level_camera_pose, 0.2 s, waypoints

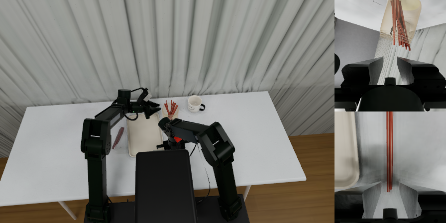R 28 999 422, 1 100 -1, 98 -1 19, 29. L -51 867 599, 93 31 22, -31 26 92, 28. Camera 1011, 0 83 55, 100 1 0
R507750355501600499598499519029 L487717400593531522469526592028

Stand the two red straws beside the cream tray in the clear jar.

R507751356501600499598500517025 L473719393579558519454537581033
